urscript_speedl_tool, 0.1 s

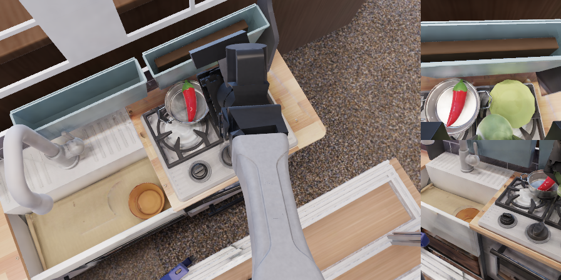R 42 652 247, -18 78 60, 92 -7 38, 41. Camera 746, 1 97 25, 100 -1 0

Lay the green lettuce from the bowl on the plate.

speedl(in_tool([0.022, 0.098, 0.025, 0.01, 0.16, 0.00]), a=5)
rq_move(255)
